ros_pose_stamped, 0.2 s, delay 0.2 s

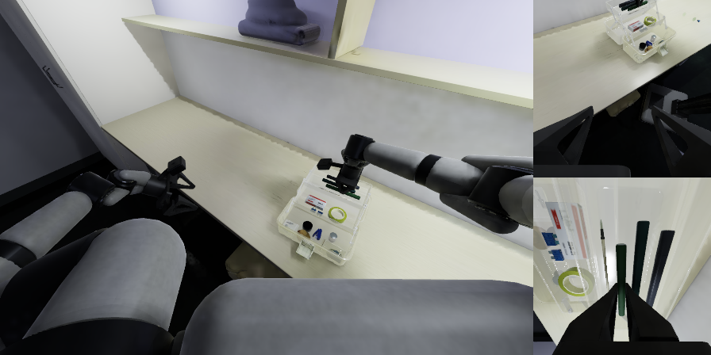R 553 -216 129, 4 -3 -100, 85 -52 5, 12. L 462 292 200, 22 -71 -67, -94 -33 4, 90. Base. Camera 62 58 683, 71 1 -71, 1 -100 0
right_pose: {position: {x: 0.5533, y: -0.2163, z: 0.1290}, orientation: {x: 0.871, y: 0.490, z: 0.013, w: 0.023}}
right_gripper: {position: 0.0118}
left_pose: {position: {x: 0.4620, y: 0.2917, z: 0.2000}, orientation: {x: 0.750, y: -0.523, z: 0.319, w: 0.249}}
left_gripper: {position: 0.0895}
base: {forward: 0.0000, left: 0.0000, turn_left: 0.000}

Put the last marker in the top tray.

right_pose: {position: {x: 0.5549, y: -0.2169, z: 0.1293}, orientation: {x: 0.871, y: 0.490, z: 0.015, w: 0.025}}
right_gripper: {position: 0.0261}
left_pose: {position: {x: 0.4620, y: 0.2917, z: 0.1999}, orientation: {x: 0.750, y: -0.523, z: 0.319, w: 0.250}}
